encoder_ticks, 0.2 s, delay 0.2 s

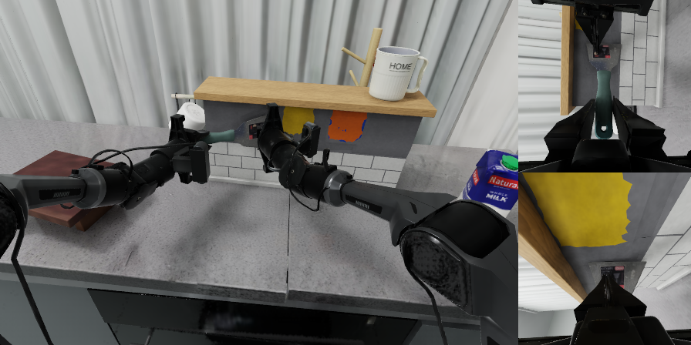R joints 37 118 -93 40 -23 56, 516 58 194, 90 44 -2, -2 0 -100, 0. L joints -10 91 -50 31 -35 57, 462 184 179, 93 -36 -9, -10 -2 -99, 27. Camera -103 -1 503, 81 8 -58, 11 -99 2
2468,3393,990,2506,1785,2687,0,1936,3080,1474,2401,1652,2701,27

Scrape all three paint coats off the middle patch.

2457,3390,997,2499,1787,2700,0,1978,3071,1465,2590,1554,2569,20
